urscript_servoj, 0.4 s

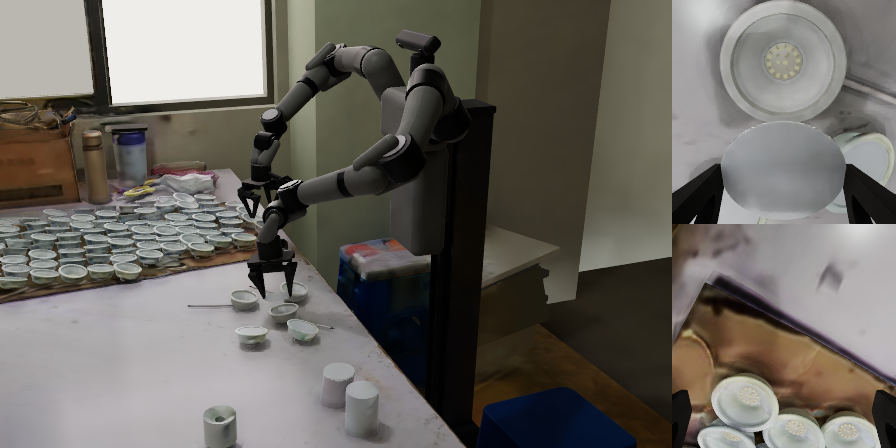R joints -60 82 -76 -119 -22 -7 -60, 329 -275 154, 0 0 -100, 79 61 0, 90. L joints -56 42 -75 -102 -23 28 -75, 408 131 88, -10 12 -99, -89 44 14, 60. Camera 845 1693 849, -33 -88 -34, -94 35 0
servoj([-1.0436, 1.4373, -1.3314, -2.0786, -0.3913, -0.1148, -1.0493]) # right
rq_move(0) # right
servoj([-0.9722, 0.7332, -1.3146, -1.7738, -0.3964, 0.4827, -1.3102]) # left
rq_move(86) # left

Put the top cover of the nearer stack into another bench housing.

servoj([-0.9440, 0.6892, -1.3341, -1.7471, -0.4203, 0.5031, -1.3116]) # left
rq_move(89) # left
